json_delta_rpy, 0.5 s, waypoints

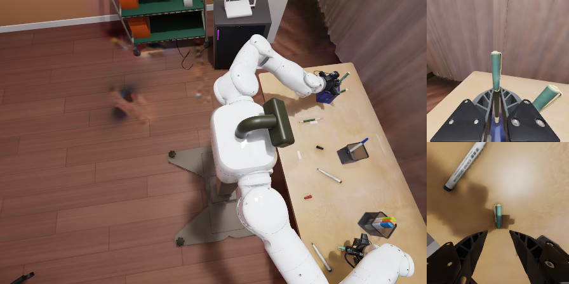R 461 -426 54, 16 -6 -98, 34 94 0, 44. L 620 379 115, 91 21 -34, 24 -97 2, 11. Camera -130 -199 1060, 4 33 -94, 99 -13 0

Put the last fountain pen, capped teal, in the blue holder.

{"right": {"position": {"x": 0.1, "y": 0.1, "z": 0.1}, "grip": 0.51}, "left": {"position": {"x": -3.5, "y": -1.0, "z": -4.7}, "rotation": {"roll": -0.3, "pitch": -0.3, "yaw": 0.3}, "grip": 0.30}}
